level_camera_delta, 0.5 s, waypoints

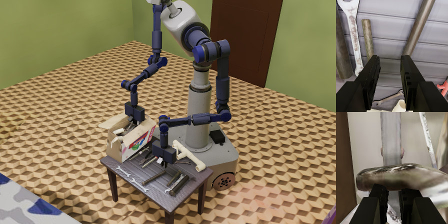R -224 1226 1639, -3 100 -3, -77 0 64, 8. L -22 1282 1307, 0 100 1, -81 -1 58, 18. Base. Head 0 75. Camera 1408, 0 56 83, 100 0 0

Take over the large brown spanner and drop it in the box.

R498517501500501500511 L552560445499500500499 B500500500 E500499
